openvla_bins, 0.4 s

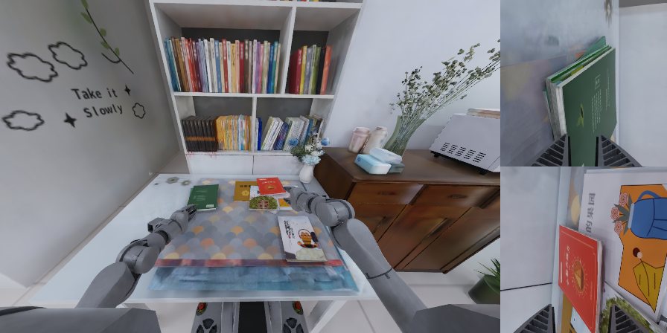R 189 146 754, -21 2 98, 10 100 0, 49. L -297 224 742, 10 -13 99, 6 -99 -14, 23. Base. Camera 609, 2 -87 -49

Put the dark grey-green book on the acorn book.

127 128 128 128 128 128 106 126 124 103 128 129 129 64 128 128 128
